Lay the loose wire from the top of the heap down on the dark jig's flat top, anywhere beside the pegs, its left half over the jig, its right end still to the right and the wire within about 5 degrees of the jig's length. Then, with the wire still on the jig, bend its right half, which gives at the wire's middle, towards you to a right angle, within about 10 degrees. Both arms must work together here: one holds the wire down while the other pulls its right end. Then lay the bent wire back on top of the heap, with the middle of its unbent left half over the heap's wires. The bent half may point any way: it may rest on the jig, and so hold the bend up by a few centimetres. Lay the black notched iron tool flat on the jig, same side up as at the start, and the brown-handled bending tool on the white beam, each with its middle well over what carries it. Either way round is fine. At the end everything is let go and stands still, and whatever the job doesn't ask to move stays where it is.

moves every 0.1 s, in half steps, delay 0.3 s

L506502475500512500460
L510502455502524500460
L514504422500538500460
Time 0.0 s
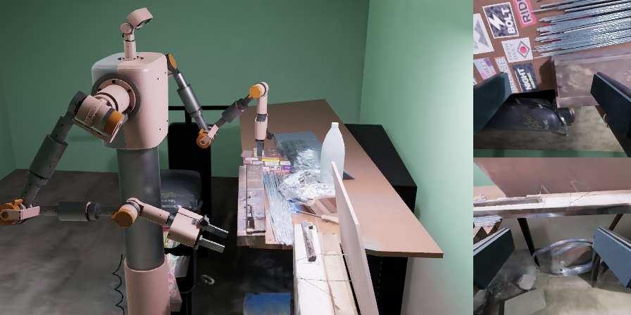C521 R490698592593535490489502401078e338674596 L526699798498600501487501401078e468678810

L520506400500548500474
L521506389500552500489
L523506385500554500500
L523508387502554498500
L523508387502554498500
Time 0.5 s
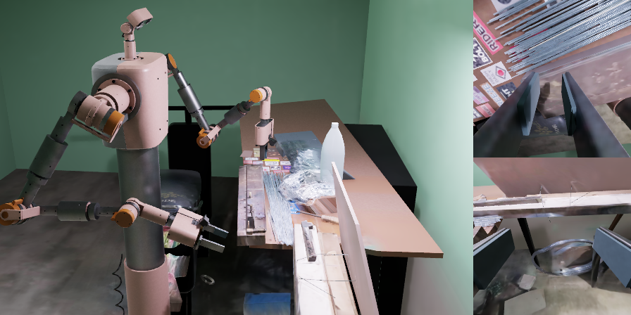C521 R490698592593535490489502401078e338674596 L529701777498600501454500411019e472675804

L521506387500552500500e545458471
L523506385500552500500e551450471
L525506389502554498500
L525506389502554498500
L522508395502548498500
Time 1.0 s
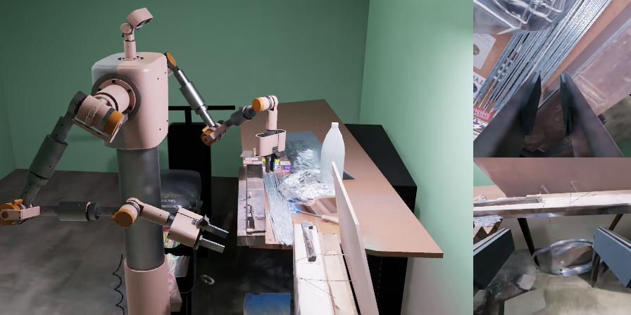C521 R490698592593535490489502401078e338674596 L535704745499600499417499444018e482667793

L520508403502544498500e540436454
L520518420500536500500e534440462
L520528434502530500500
L513544452502516498500
L509558471504506498500
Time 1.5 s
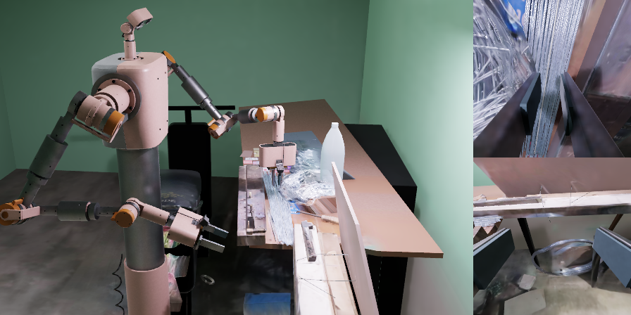C521 R490698592593535490489502401078e338674596 L540707717499600498401499486018e490655781

L506548483e502490484
L505536493e505488491
L504524502
L505516506
L505508508
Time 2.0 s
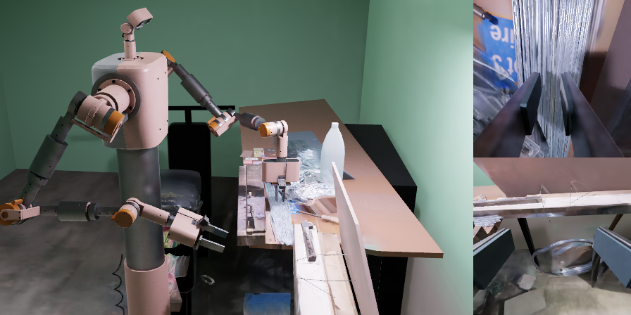C521 R490698592593535490489502401078e338674596 L542718708499600499400499494018e491650773

L505502508
L505498508
L505498508
L503500508
L503500508
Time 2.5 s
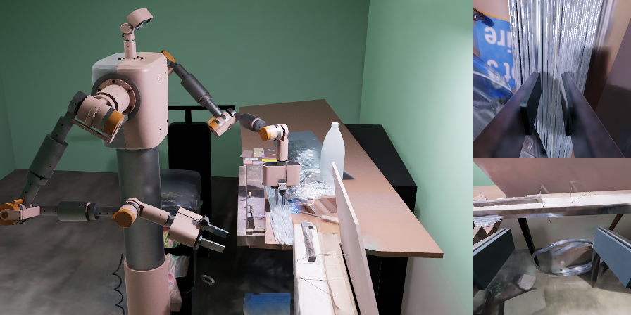C521 R490698592593535490489502401078e338674596 L542720707500600499400499494018e491649773

L503500506
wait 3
L498502500
L498504500
L498504500
L496506500
L496506500
L498504500
L498504500
L498504500
L500506500
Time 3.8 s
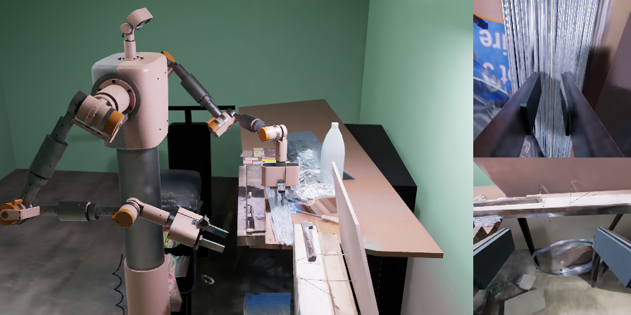C521 R490698592593535490489502401078e338674596 L541721707500600499400499494018e491650773

L500506500
hold
hold
L500504500
L500506500
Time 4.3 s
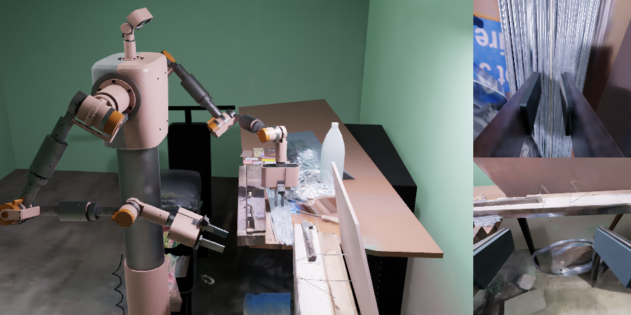C521 R490698592593535490489502401078e338674596 L541722707500600499400499494018e491650773

L500506500
L500506500
L500506500
L500506500
L500500500
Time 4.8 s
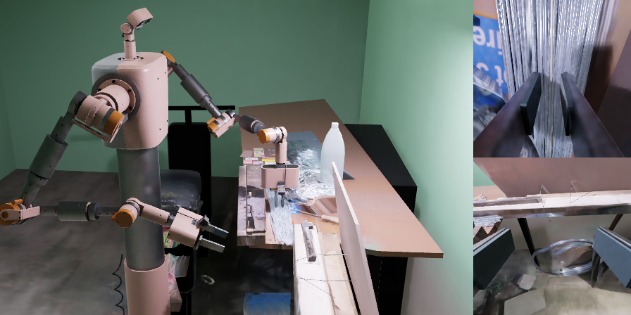C521 R490698592593535490489502401078e338674596 L541723707500600499400500494018e491651773

L500500500
L500502500
L498498500
L498496502
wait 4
L500504500
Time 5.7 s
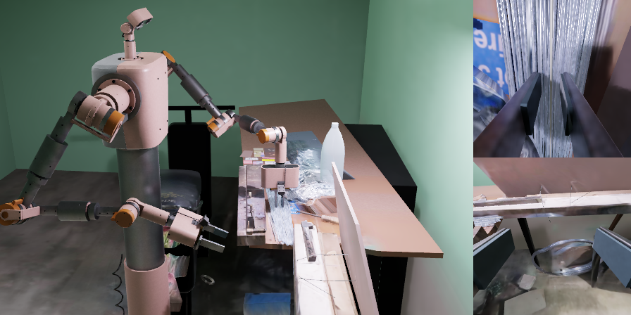C521 R490698592593535490489502401078e338674596 L541723707500600499400500494018e491651773

L500506500
L500504500500500500495
L500502500500500500495
L500502500500500500494
L498502500500500500494
L500500500500500500495
L500500498500500500495
hold
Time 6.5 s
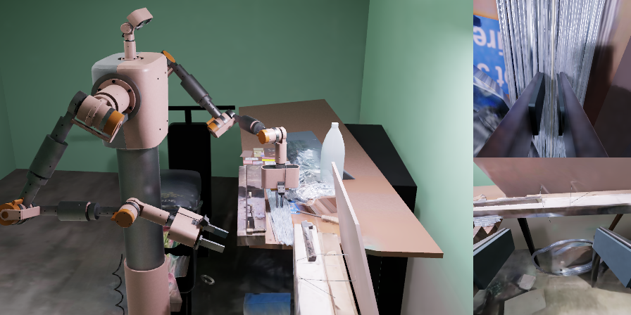C521 R490698592593535490489502401078e338674596 L542723707501600499400500494008e491651773

hold
hold
hold
L498480500
L496458500
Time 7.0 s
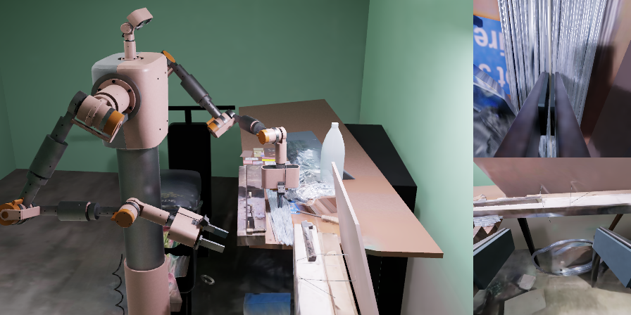C521 R490698592593535490489502401078e338674596 L542723707501600499400501494002e491651773

L486440499
L478432500
L470438499
L466444497
L472460499
L480472500
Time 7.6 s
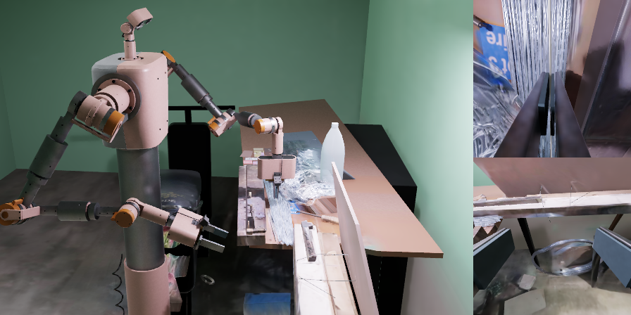C521 R490698592593535490489502401078e338674596 L537712707500600499400500494002e491650775

L490486499
L498494498
hold
hold
L484488483500502500500
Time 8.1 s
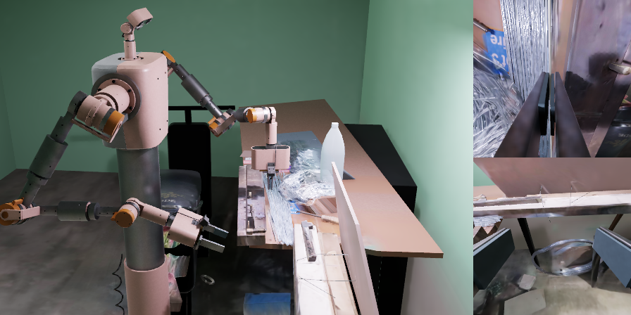C521 R490698592593535490489502401078e338674596 L532704707500600499400500495002e491651775

L467478467500506500500
L439472456500510500500
L414464440500514500500
L411486455500514500500
L413506471500512500500
L448538485500506500500
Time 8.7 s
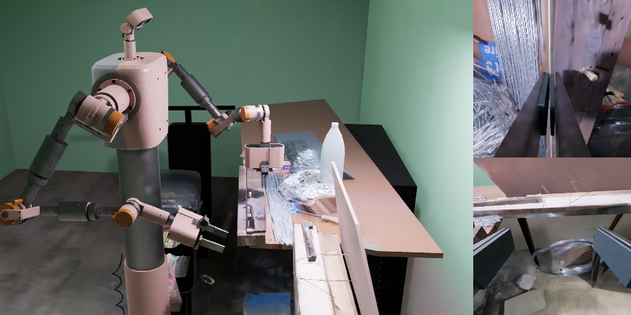C521 R490698592593535490489502401078e338674596 L521699700500600500400500500002e489652772

L483560494
L498556500
L502542502
L502522500
L502506500
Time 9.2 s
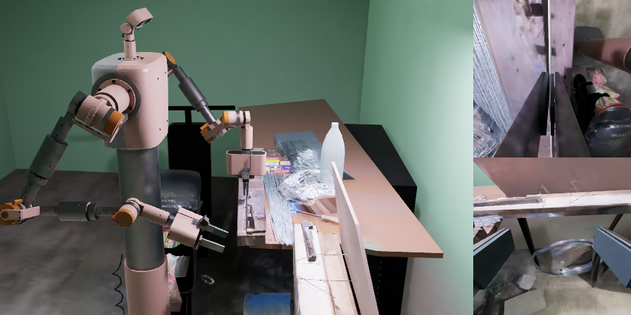C521 R490698592593535490489502401078e338674596 L508707695499600499400499505002e484657768

hold
hold
R505500508493492509460 L508506503500504500500
R507500513487482515460 L517510504
R514494521480470524477 L513510505
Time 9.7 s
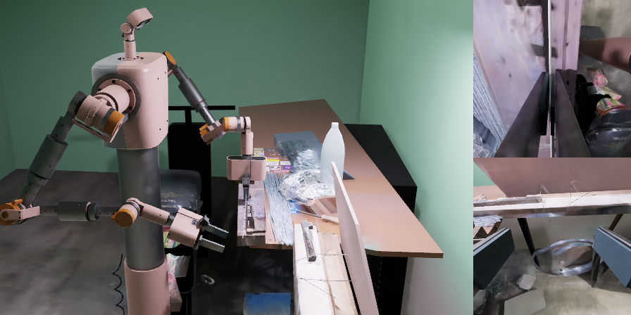C521 R490698592593535490489502401078e340674592 L508710695499600499400499505002e484659769

R519492526473462531493 L504510502
R523492528469460533500e611520388 L500506500500502500539e489510495
R523490526469460531500e633520404 L500502500500502500539e487510493
R525488528471460533500 L500500498500500500521
R525488528469458533500
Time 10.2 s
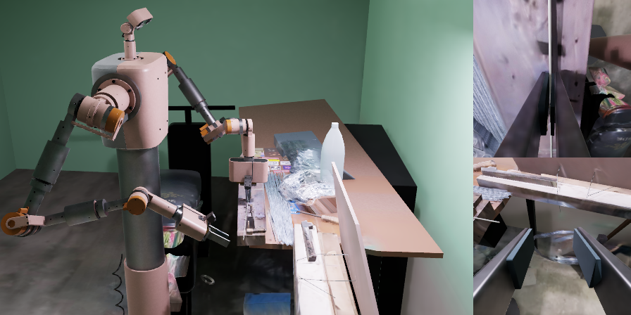C521 R493699597582557504517483403037e356677574 L511712695499600500400499508020e484659770

R527486527469458533500 L502492520
R527490527471460533500 L504484540
R527490527471460533500 L504488564
R525490528471460533500 L506498584
R525490530471460533500 L506502580500500500495
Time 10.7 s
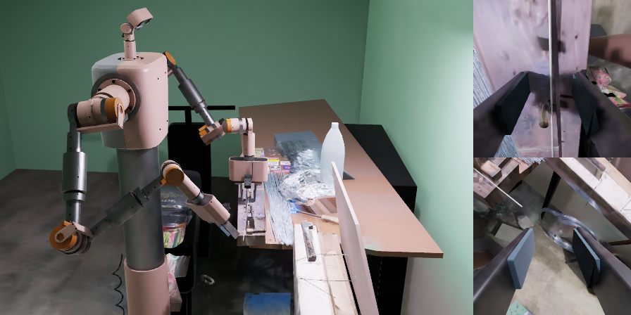C521 R498698604555583511559471425037e397679560 L511710699500600500400500508041e483661773

R527488529471460533500 L507500568500500500495e489526549
R523494532473464531500 L505504548500500500492e485522534
R519498528475468529500 L501508532500498500492
R517502526479470526500 L502510516500498500492
R513510525480474524500 L500510504500500500492
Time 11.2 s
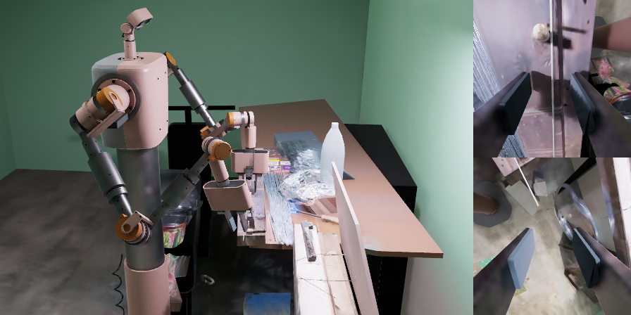C521 R503697611524597502589479459037e435674565 L512710717500600500400500508033e482666785

R509524529480474522500 L500506500500500500492
R507536531480476522500 L500502500500500500492
R505534526485482516500 L500500500500500500494
R502530522491488511500
R499518512497494506500 Le491506493
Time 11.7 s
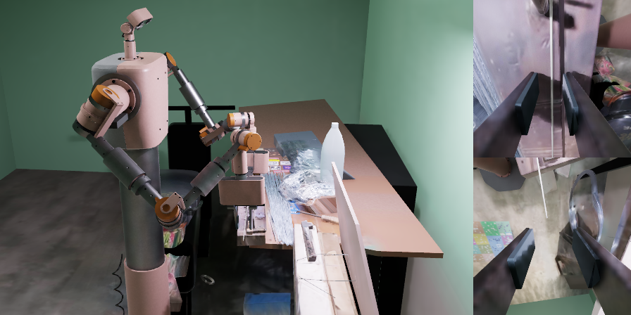C521 R505702618502599487599496486037e453667574 L512712718499600500400500508020e481668788

R500506504 Le491506495
hold
hold
hold
R499518506500500500483 L500504500
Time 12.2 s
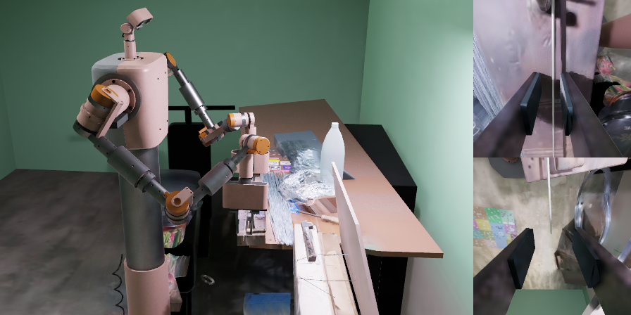C521 R505706621498599483600501491037e457667579 L513712719500600500400500508018e481668788

R497538510500500500483 L500508500
R499538510500502500494 L500506500500500500495
R497536510 L500502500500500500495
R497520506498500500479 L500502500500500500494
R498506502498500500479 L500502500500500500494
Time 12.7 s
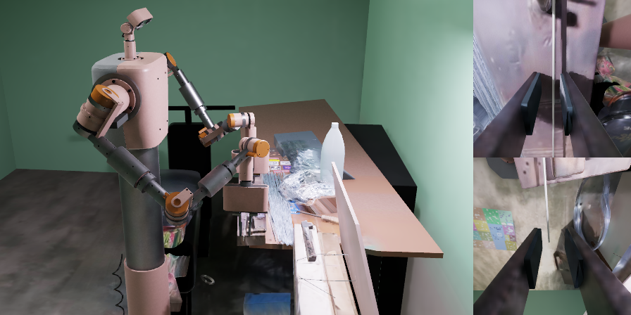C521 R506711622498599483600500491021e456668580 L513712719500600500400500507015e480668788

L498502500500500500495
L500502500500500500495
L500502498500500500495
hold
hold
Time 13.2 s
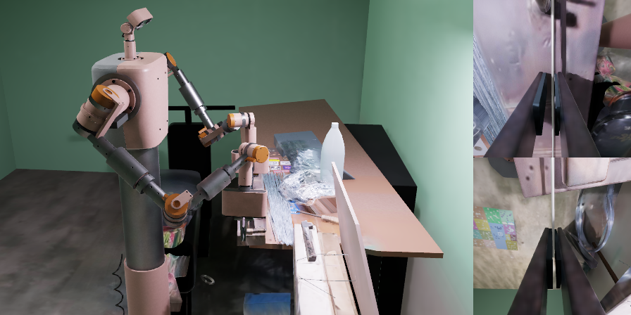C521 R504714623497598482600502492002e454670581 L512712719500600500400500508004e480668788

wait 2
R488500501502506500499 L502502500500500500506
R472502503502512500499
R443502510500524498499
R419500516500534498499
R400502528500542500499
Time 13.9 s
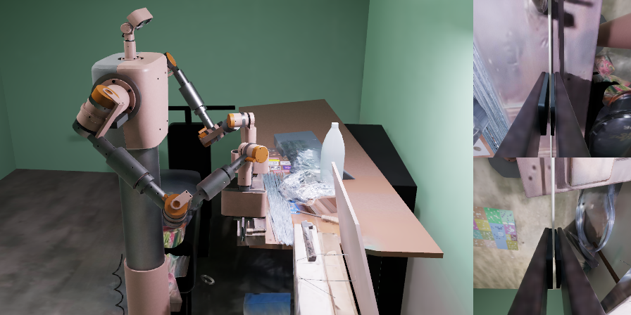C521 R503714623497598482600501490002e453671581 L512712719499600500400499508002e480668787

R389502539500548500499
R387502554500550500499
R392502563502548500499
R397502575502548500499
R404502582502548500499
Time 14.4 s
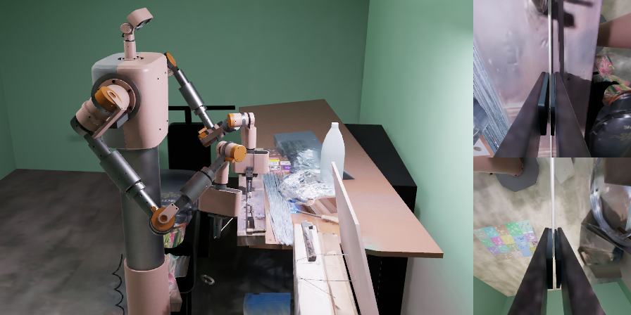C521 R476714631491598483588500453002e440681589 L512712719499600500400499508002e480668787

R411502593502548500499
R417502599502548500499
R428502608502548500499
R437500613502548500499
R448500620502548500499
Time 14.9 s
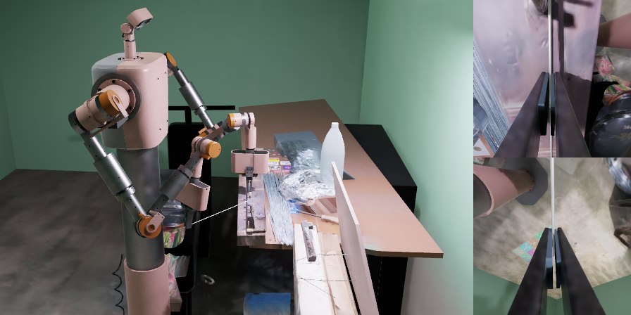C521 R451715652484598488560500420002e424691610 L512712719499600500400499508002e480668787

R460500623502548500499 Le492508497
R472500623502546500499e471484587 Le492508497
R480500623502546498499e480480580
R492500601500536498499
R500498582500528500499
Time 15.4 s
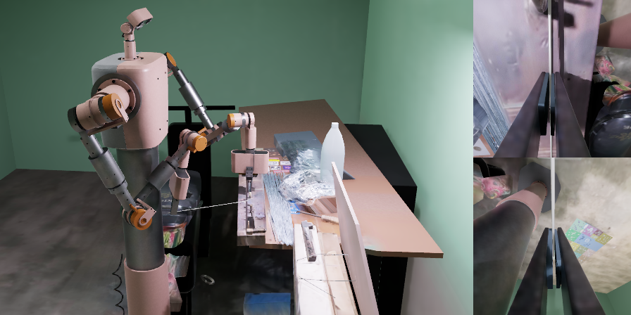C521 R438715682481598496519500402002e413691633 L512712719499600500400499508002e480669787

R503500552500516500499
R507500529500508498499
R505500512
R504500502
hold
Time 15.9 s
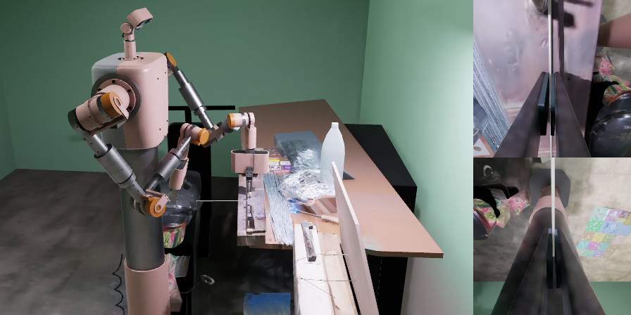C521 R437715701481598500493499400002e419687640 L512712719499600500400499508002e480669787

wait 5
R504500500500498498521
R504500500500500498521
R500500500500500500509
hold
hold
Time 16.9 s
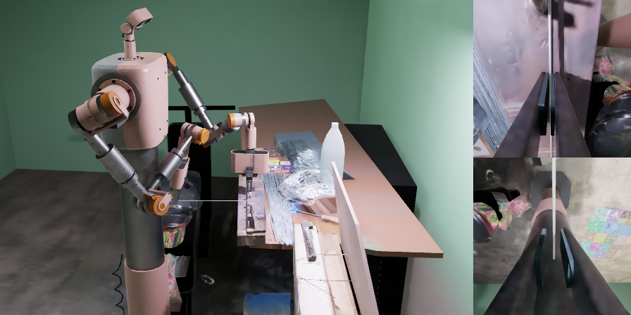C521 R438716701482598501492499400022e423687640 L512712719499600500400499508002e480669787

hold
R508474497
R518450496
R545454465504486496524
R568468435507476491524
R582476413509476489506
R585478409509474489500e570484400
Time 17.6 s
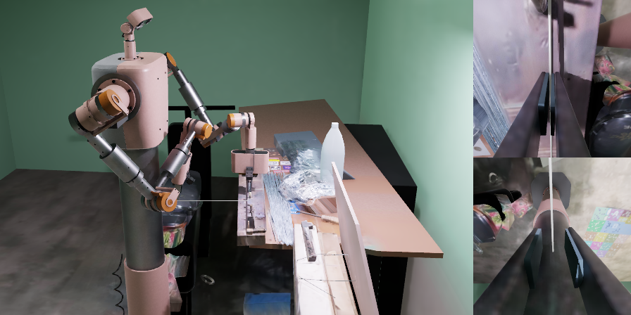C521 R442708699483598501497501400039e431684635 L512712719499600500400499508002e480669787

R587480407509472489500e567478391
R589480405509470487500
R587482405511468487500 L502478500
R585482405513464487500 L500452498
R587484401513464485500 L525448491496496500500
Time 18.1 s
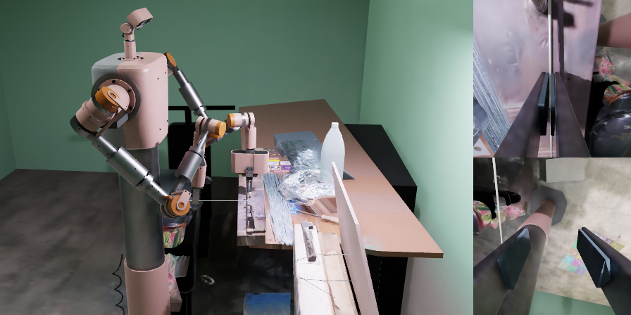C521 R464703676491599506525508403046e446680612 L512712719499600500400499508002e480668786

R587484401513462485500 L553452483490494499500
R583486401513460485500 L576474474488488499500
R583486401515460484500 L592490471488488499500e540452498
R585486401515462484500 L590500473488488501500e540450502
R583488403513462485500 L584502478488490499500
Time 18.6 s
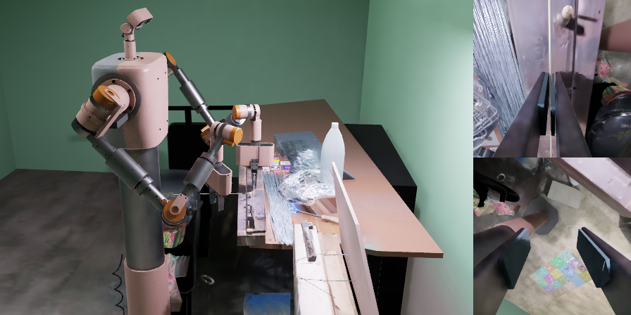C521 R485699652500598518562514423046e451673583 L522703717500600495400500504002e485663785

R591490408513462487500 L561522484492492499500
R596494418513464487500 L539540488494494501500
R608500435513468489500e517474484 L518546494e507492511
R613506448513468491500e533478511 L502546500e506498516
R619512466511472491500 L500538504
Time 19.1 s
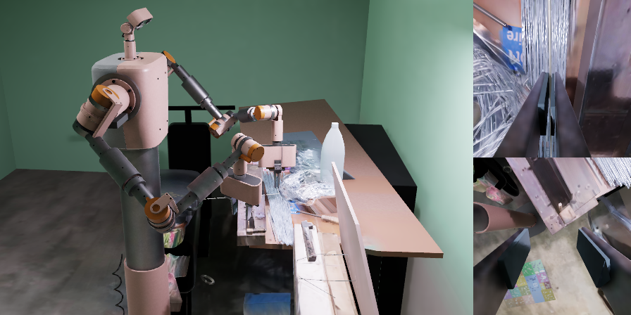C521 R508696629504595531589511456046e450663564 L540707711501599486400500496002e491655784

R621514480509476491500 L500528502
R621516486509478493500 L500514500
R620518490509478493500
R600518490508482495500e571450571
R586512493506486495500e568446574 Le507492505
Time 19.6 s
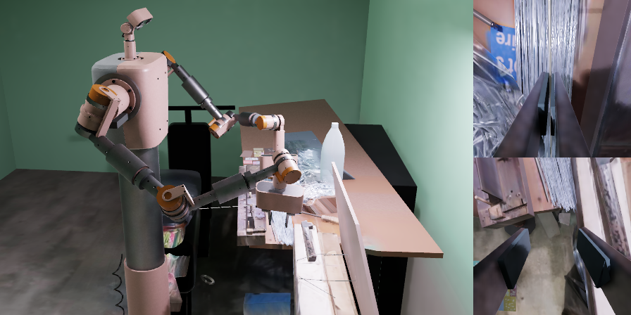C521 R539699620502591542599505484046e461654568 L540715709500599484400499495002e491655785

R560506500506490497500 Le507492507
R544504502504494500500
R522502498
R502500504
R501498506
